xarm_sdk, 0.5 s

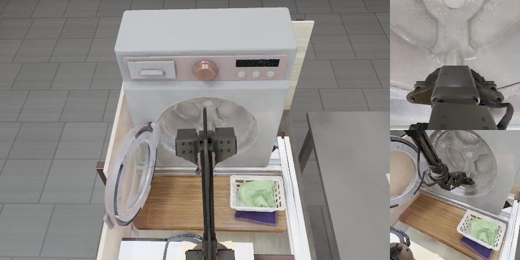R 388 1 123, 86 -5 -50, -1 -100 8, 34. Camera -201 -1 927, 60 5 -80, 3 -100 -4
arm.set_servo_cartesian([387.6, 1.1, 123.1, 171.2, -59.5, 7.1])
arm.set_gripper_position(516)

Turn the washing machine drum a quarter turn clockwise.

arm.set_servo_cartesian([387.3, 40.5, 128.7, 214.0, -54.5, -29.4])
arm.set_gripper_position(408)
